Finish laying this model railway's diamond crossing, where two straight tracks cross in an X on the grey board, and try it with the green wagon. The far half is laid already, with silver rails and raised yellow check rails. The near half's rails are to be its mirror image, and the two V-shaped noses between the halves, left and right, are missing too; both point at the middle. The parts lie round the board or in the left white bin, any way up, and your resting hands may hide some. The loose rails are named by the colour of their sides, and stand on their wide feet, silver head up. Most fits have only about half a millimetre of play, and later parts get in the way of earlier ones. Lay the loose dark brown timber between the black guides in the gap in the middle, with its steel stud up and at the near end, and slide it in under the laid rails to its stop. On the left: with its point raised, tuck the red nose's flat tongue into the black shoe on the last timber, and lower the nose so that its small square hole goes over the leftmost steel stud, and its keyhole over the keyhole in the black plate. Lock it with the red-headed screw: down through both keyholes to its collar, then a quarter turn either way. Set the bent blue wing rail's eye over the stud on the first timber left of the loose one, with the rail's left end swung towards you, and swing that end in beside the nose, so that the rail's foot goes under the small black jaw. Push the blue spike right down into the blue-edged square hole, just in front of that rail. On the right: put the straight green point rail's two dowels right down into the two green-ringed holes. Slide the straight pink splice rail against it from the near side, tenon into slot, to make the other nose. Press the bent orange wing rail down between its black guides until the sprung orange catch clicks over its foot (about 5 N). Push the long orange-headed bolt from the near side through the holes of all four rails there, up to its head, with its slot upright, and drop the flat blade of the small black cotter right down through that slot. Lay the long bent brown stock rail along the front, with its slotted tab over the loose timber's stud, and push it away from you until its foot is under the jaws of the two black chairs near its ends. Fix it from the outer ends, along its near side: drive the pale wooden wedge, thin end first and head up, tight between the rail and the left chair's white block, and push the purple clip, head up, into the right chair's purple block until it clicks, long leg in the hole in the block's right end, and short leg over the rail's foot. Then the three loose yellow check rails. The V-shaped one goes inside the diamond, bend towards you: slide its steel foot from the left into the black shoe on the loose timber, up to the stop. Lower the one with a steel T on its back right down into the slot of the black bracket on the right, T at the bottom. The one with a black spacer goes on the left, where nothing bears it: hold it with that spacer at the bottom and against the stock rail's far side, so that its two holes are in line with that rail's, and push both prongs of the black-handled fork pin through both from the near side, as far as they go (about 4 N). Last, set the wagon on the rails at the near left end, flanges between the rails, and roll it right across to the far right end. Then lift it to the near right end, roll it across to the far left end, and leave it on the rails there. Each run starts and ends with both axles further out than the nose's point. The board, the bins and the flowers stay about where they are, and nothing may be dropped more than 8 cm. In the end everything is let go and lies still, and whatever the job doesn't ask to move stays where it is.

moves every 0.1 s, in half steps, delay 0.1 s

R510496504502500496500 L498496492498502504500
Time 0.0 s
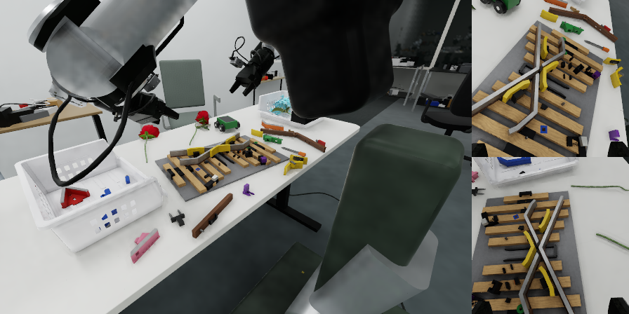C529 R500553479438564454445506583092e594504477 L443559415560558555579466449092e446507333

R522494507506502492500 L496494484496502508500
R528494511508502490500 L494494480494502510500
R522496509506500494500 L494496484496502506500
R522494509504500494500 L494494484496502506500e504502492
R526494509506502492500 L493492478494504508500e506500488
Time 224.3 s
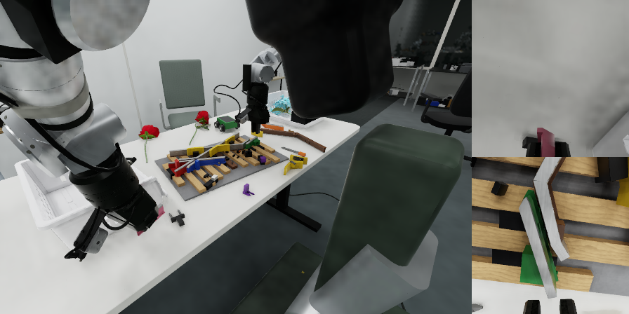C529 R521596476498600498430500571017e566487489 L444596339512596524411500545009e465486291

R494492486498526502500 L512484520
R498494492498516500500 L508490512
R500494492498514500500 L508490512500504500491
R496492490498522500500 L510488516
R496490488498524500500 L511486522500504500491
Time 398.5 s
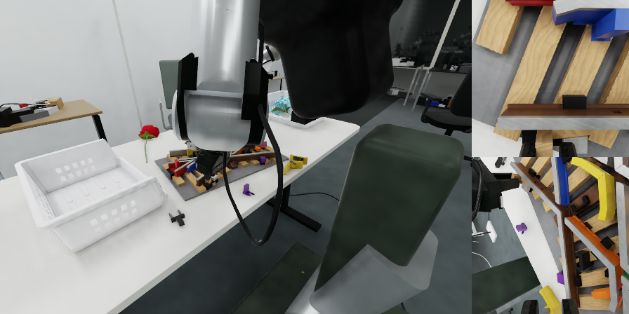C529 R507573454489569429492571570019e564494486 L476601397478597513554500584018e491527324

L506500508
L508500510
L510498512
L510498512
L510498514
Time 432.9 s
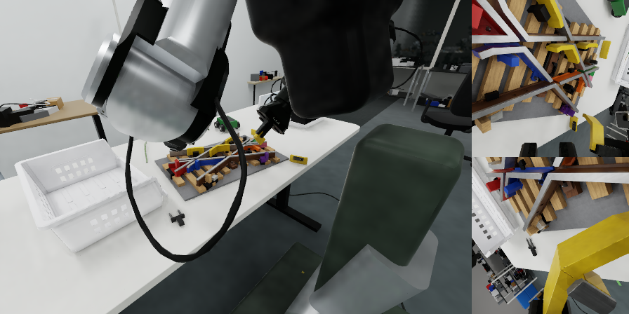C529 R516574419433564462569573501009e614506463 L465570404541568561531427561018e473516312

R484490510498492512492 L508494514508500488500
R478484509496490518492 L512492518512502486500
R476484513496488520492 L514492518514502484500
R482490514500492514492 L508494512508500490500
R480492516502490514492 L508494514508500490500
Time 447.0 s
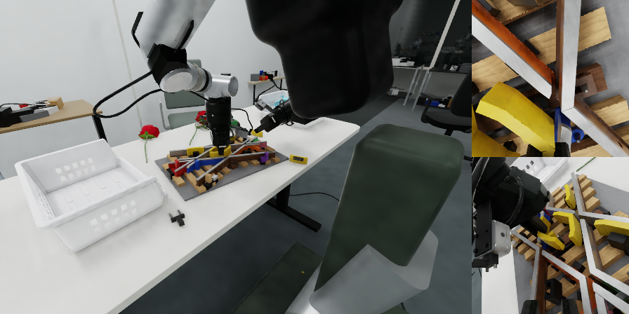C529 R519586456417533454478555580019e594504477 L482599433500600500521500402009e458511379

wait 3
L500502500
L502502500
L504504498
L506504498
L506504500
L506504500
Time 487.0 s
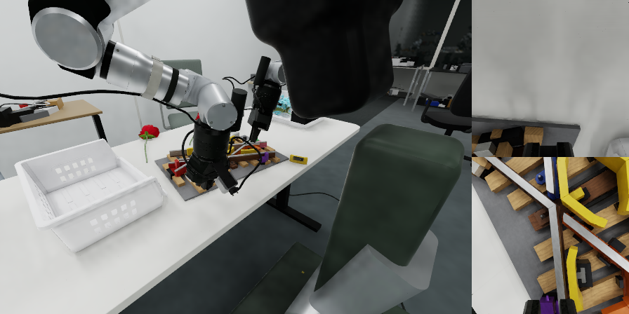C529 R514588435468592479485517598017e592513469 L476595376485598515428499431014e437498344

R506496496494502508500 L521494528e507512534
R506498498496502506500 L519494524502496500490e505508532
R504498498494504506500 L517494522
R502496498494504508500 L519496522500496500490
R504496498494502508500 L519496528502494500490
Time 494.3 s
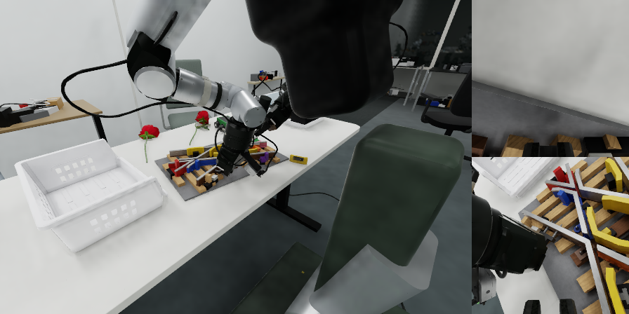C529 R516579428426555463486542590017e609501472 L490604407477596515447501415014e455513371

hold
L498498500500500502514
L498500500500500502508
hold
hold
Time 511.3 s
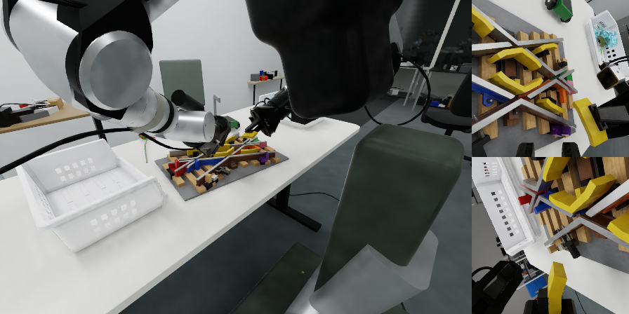C529 R508578431423548458552585503016e609522430 L485574412526549584555422529022e456503310

R474494499488506506490 L498494504499488466500
R474494499488506506490 L498496504499488466500
R476494499488508506490 L500496504501488466500
R478494497488508506490 L500496504499490468500
R486496498492504504490 L500498502500496480500e480494520
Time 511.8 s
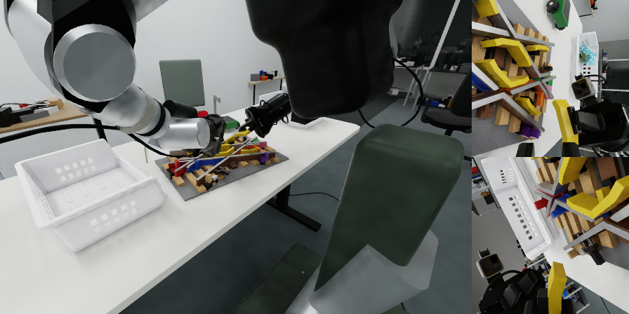C529 R502576430418539458547588489016e605525428 L485572413530539587523409534022e451502314

R486496500492504502490e496502508 L500498502500496482500e481496522
R484494498490506504490e494502508 L500498502499494474500
R488498496494504504490 L500498504499496478500
R490500498494504502490 L500498504500496482500
R486496498492504504490 L502496504499496478500
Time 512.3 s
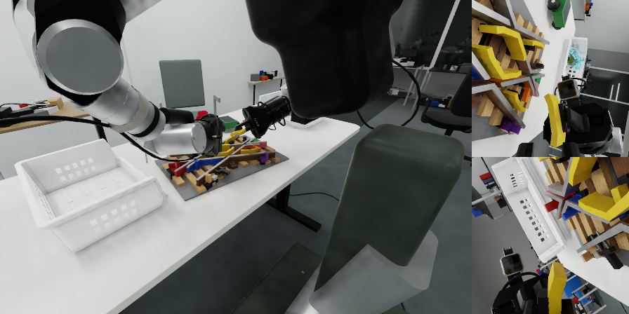C529 R498575430415533460543588481016e603526428 L485572414533533588502406535022e447501319

R486496498492504504490 L504498504499496478500
R490496498494502502490e498500510 L502500504500498486500
R492496498496502502490e500500512 L504500504500498486500
R494500500496502502490 L504498504500496484500
R494500498494502502490 L504498504498498484500
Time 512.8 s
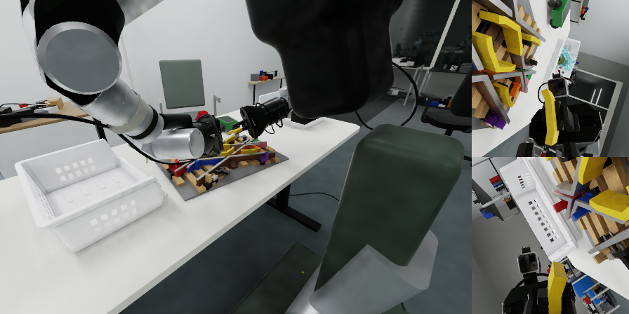C529 R495574430412528461540588474016e601526429 L485571414535528589485408535022e446502322

R492498498494502502490 L502498504498498484500
R494498498496502502490 L502498504500498488500
R494498498498502502490 L504500506500498490500
R494498498496502502490e502498512 L506500508500500492500
R496498500e504498516 L506500508500500492500
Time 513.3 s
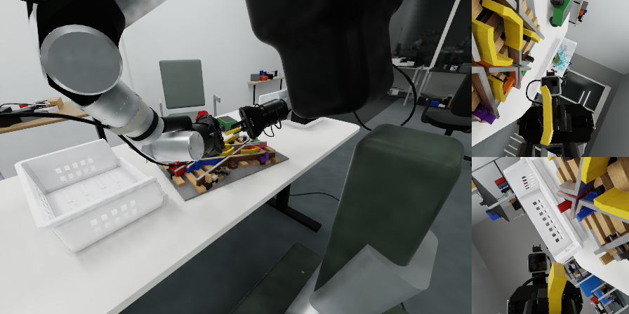C529 R493573430411525462538587469016e600527428 L485571415536526590474410536022e445503324

R500502500498500502490 L506500508500498492500
R496500500 L506500508500498492500
R494498498496502502490 L504500508500500490500
R494496498 L504500510500500492500
R496498498498502500490e502498510 L504500508500500494500
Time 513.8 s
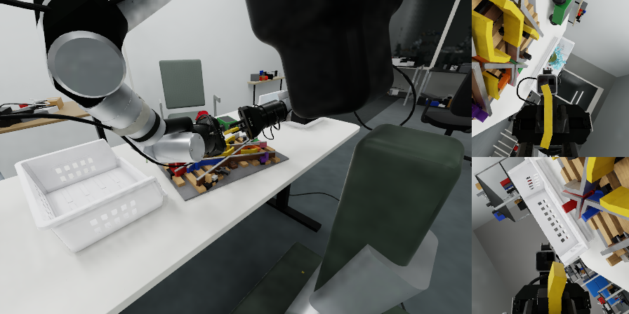C529 R492573430410523463536587466016e599527429 L485571417537523590467413536022e446504326

Re504498512 L504500504
hold
L504500502
hold
hold
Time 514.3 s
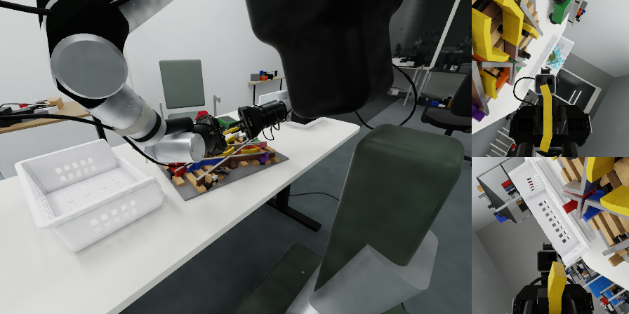C529 R492573430410522463536586465016e600527430 L486571418537523590465414536022e446505327

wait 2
L504502508
L506502514
L506502518500498502500
L504502516
L506502512
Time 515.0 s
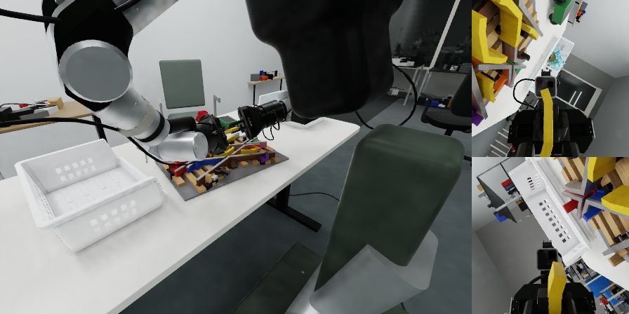C529 R492573430410522463536587465016e600527430 L487572420536523590465413536022e446506328

L506502512
L504502512
L502502512
L502502510
L502502510
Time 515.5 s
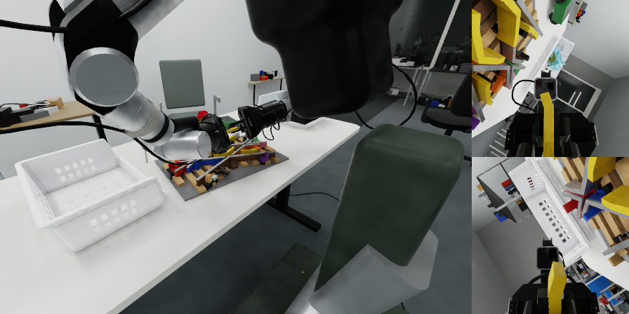C529 R492573430410522463536587465016e600527430 L489572423536523590465414536022e447508330

L500502508
L500500508
L500500508
L502502508
L502502510
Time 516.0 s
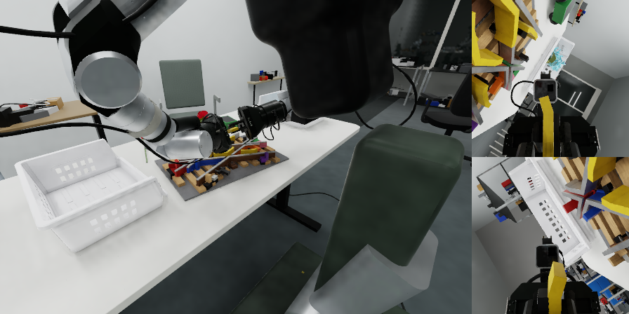C529 R492573430410522463536587465016e600527430 L489573425536523590465414536022e448508331

L502502510
L500500510
L502502508
L502502508
L502502508
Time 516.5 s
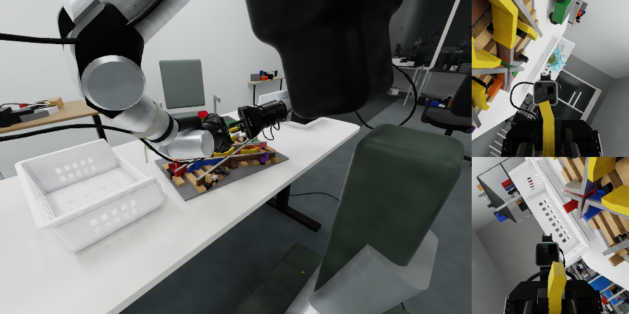C529 R492573430410522463536587465016e600527430 L490573426536523590465414536022e448510332

L500500506500500502478
L498500502500500502478
L498498500500500500491
L500500500500500500492
L500500500500500500492
L498500500500500500492
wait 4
R500500500500500500514
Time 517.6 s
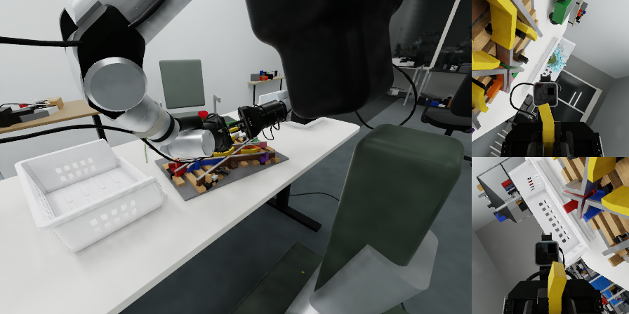C529 R492573430410522463536587465016e600527430 L490573427536523590465413536008e449510333

R500500500498500500511
R512498504498500500507
R522498509
R528498513
R526496511
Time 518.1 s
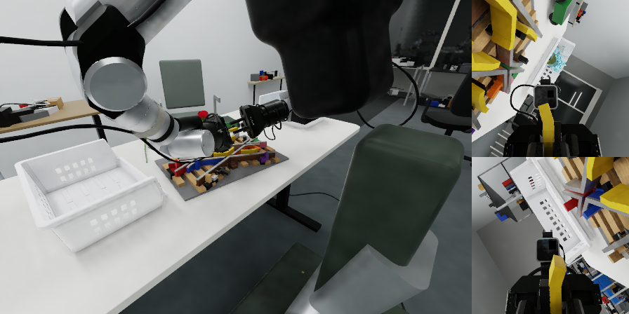C529 R494572431410522463535587464026e601526431 L490573427536523590465413536008e449510333

R526496511
R528496511
R530496511
R528496509
R516508498508496498474 L498502498500504506492
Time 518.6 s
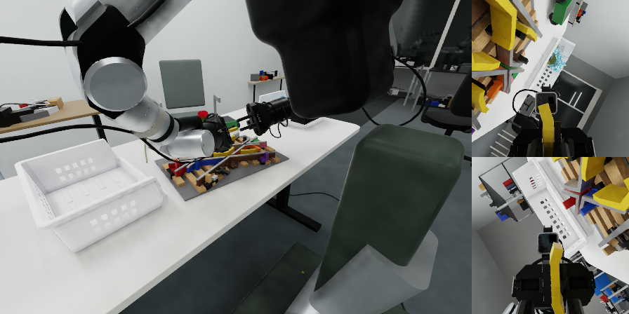C529 R501570433410522463535587464026e606524431 L490573427536523590465413536008e448510333

R508516488516494498474 L496504498502510514492
R504518482518492498488 L492508494505516524492
R504518480516492498500 L488512492507520530492
R504518480516492498500 L486514492507522532492
R504518480516492498500 L486512494507522532492
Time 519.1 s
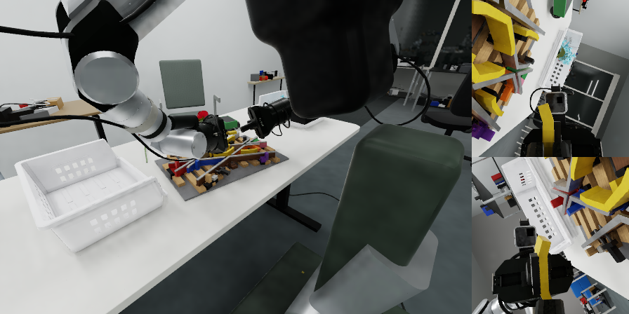C529 R502574430412528461539590479000e607523431 L488575426543527586486408536008e446507335

R504518480516494498500 L486510494507522530492
R504518480518494498500 L486510492507522530492
R506518480518492498500e506496510 L486510492509522532492
R506518480516492498500e506496510 L486510494509522532492
R506520482516492498500 L486512494507522532492
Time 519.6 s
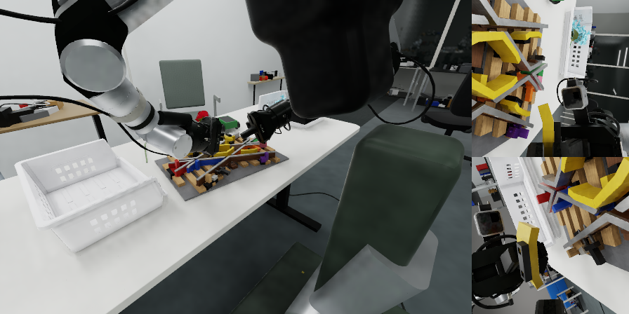C529 R503579424416536460541591496000e608523431 L486577424552534579519406528008e441503340

R504518482516492498500 L486510494507520532492
R504516480518492498500 L486510492507520532492
R504516480518492498500 L488510492507522532492
R504516480516492498500 L486508494507522532492
R506518482516492498500 L486508494507522530492
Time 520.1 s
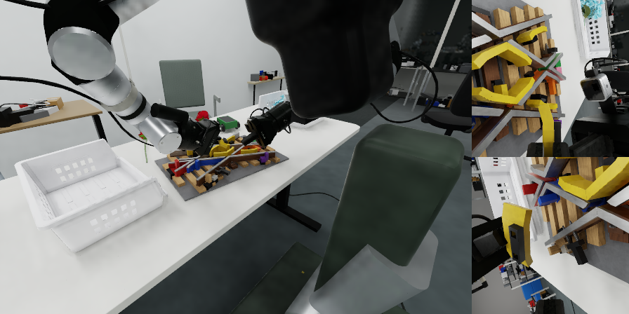C529 R504584419419544461542589514000e609523431 L482580422555544571550415515009e438499343

R504518482516492498500 L488508494507522530492
R504518482516494496500 L488510494507522532492
R502516482516494498500 L488508494507522532492
R500514480516492500500 L488508494507522532492
R500516480516492498500 L488508494509522530492
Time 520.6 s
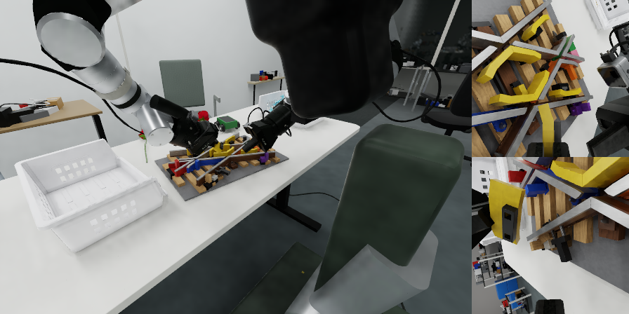C529 R505588415423552463543585531000e608523430 L479583420554556563573432497009e435494345

R500516480516494498500 L488510494509520530492
R498514482516494498500 L488512494507520532492
R496514480514492498500 L492510494507522530492
R496514482514492498500 L492508496507522530492
R496516482516492498500 L490510496507522532492
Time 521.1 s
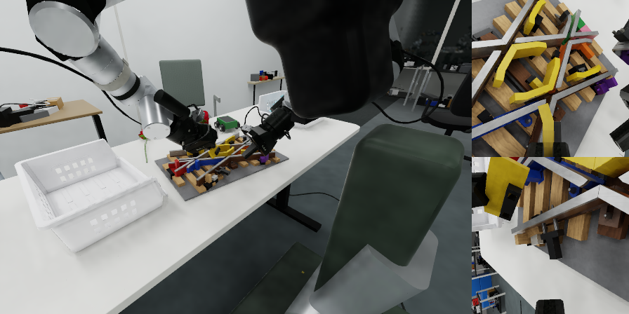C529 R504593411427560466542578547000e607524427 L477585419549566557587456477009e433491348

R496518482516494498500 L492512496507522532492
R494518480514494498500 L492512496507522530492
R494518482514494498500 L494512496509522530492
R494518482516492498500 L496512498509522530492
R490518484508496498500 L500510498505516522492
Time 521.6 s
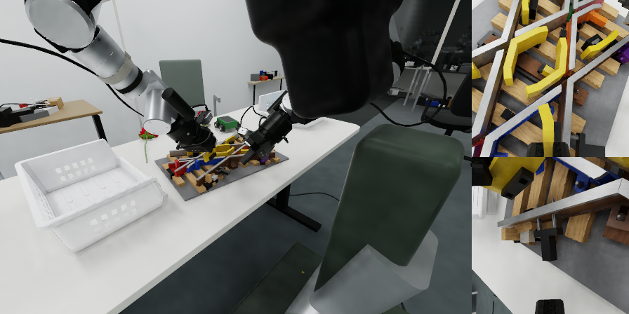C529 R502597407430566471539568562000e604525421 L474589418539575553589484457009e432488351

R486516486e482508510 L500508500502512516492
R486516492e482508520 L500506500502510512492
R490516496 L502506500504508510492
R490514498 L502506500504508510492
R490510496 L502504498502506508492
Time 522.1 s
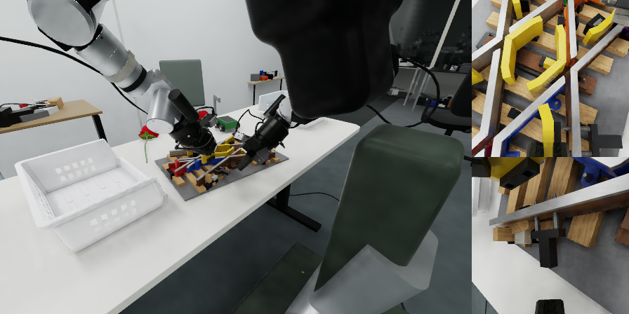C529 R500601405431567472539567563000e600527422 L473591417534579552585497448009e432488353

R490508496 L502508498
R492508496 L502512500
R492506496e490504516 L502514500
R494506494e492504520 L504512500
R498508498 L504510500
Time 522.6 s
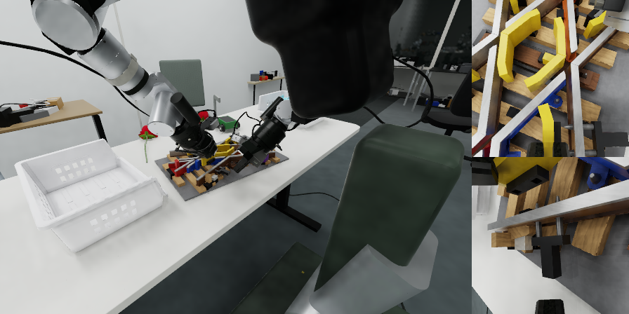C529 R497602404431566472539567563000e597528423 L473593417533579552584500446009e433489353

R498508500 L504508500
R498506500 L504508502
R496506498 L504510502
R496506496 L504510500
R496506496 L502508500
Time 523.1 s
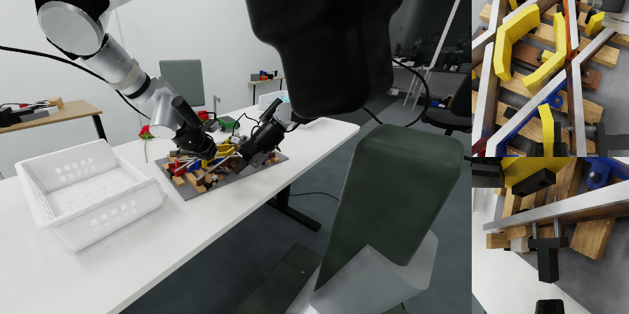C529 R496604404431567472539567563000e596528425 L473595417533579552584500446009e434491353

R496504496e492502516 L502508500
R494504498e492502518 L504508500
R498508502 L504508500
R498508500 L504508500
R498506498 L502510500
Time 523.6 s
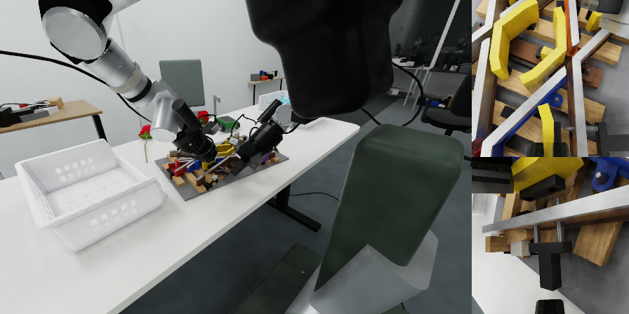C529 R495605403431567472539567563000e594529427 L473597417533579552584500446009e434493353

R496504498 L504508500
L504504500
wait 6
L500500500
L502500498502500500492
L504500496
